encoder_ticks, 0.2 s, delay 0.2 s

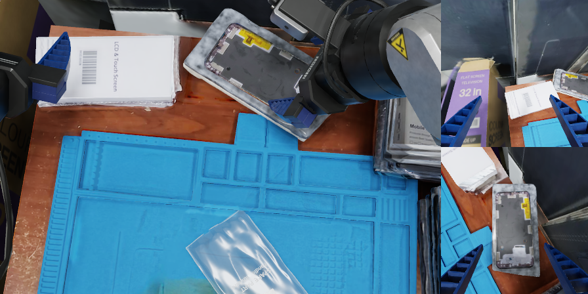R joints -45 -30 29 -75 124 -70 56, 475 -81 83, 23 42 -88, 88 -47 0, 94. L joints -2 9 7 -138 -165 -81 -85, 429 225 229, 79 -12 -61, -14 -99 1, 102. Camera 131 -17 910, 28 3 -96, 10 -100 0
1538,1712,2380,1190,3461,1251,2687,94,2020,2154,2125,480,172,1130,1076,102

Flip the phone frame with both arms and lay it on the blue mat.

1525,1715,2397,1210,3453,1260,2683,93,2020,2154,2125,480,172,1130,1076,102
